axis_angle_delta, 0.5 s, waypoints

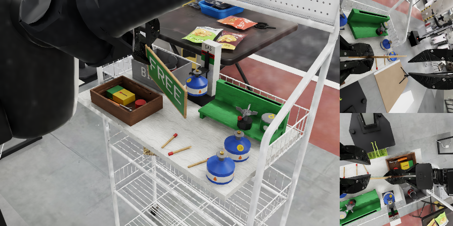R 285 -84 345, 28 28 -92, 93 -31 19, 26. L 348 -40 264, -11 -83 -55, -93 28 -23, 5. Camera -295 -693 720, 61 55 -57, 67 -75 0

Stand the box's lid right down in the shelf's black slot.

right position: 2.0 0.4 0.3; rotation: -0.79 -0.37 0.49 1.6; gripper: 2.6
left position: -0.1 0.0 -0.1; rotation: 0.14 0.96 0.26 0.1; gripper: 0.0
